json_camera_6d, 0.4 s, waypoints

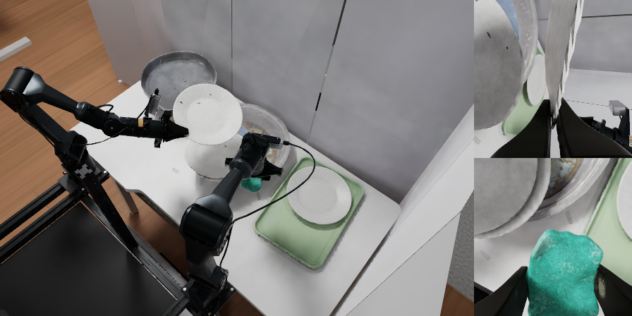R 47 50 1140, 0 36 93, 98 19 -7, 56. L -166 -83 1189, 92 7 39, 36 -55 -75, 5. Camera 1198, 0 -55 -83
{"right": {"position": [0.047, 0.050, 1.140], "rotation": [0.203, -0.915, 0.350, 0.979, 0.190, -0.072], "gripper": 0.056}, "left": {"position": [-0.166, -0.083, 1.189], "rotation": [-0.165, -0.830, 0.533, 0.361, -0.554, -0.750], "gripper": 0.005}}

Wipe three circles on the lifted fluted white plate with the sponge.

{"right": {"position": [0.094, 0.092, 1.156], "rotation": [0.252, -0.877, 0.409, 0.968, 0.221, -0.123], "gripper": 0.040}, "left": {"position": [-0.189, -0.143, 1.225], "rotation": [-0.333, -0.657, 0.677, 0.431, -0.744, -0.510], "gripper": 0.000}}
